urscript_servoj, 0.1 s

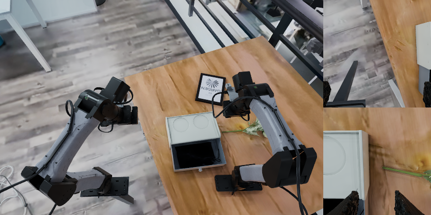R joints 6 78 71 -70 -2 0, 268 -264 183, 22 6 -97, 10 -99 -4, 38. L joints -31 72 85 -85 -2 -31, 211 182 261, 28 -12 -95, -1 -99 12, 94. Camera -143 29 952, 51 0 -86, -2 -100 -2
servoj([0.0998, 1.3537, 1.2419, -1.2213, -0.0337, -0.0004]) # right
rq_move(152) # right
servoj([-0.5367, 1.2646, 1.4770, -1.4754, -0.0357, -0.5426]) # left
rq_move(0) # left

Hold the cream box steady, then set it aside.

servoj([0.1756, 1.4046, 1.1701, -1.1353, 0.0012, 0.0685]) # right
rq_move(153) # right
servoj([-0.7284, 1.2804, 1.4506, -1.5117, -0.1022, -0.7912]) # left
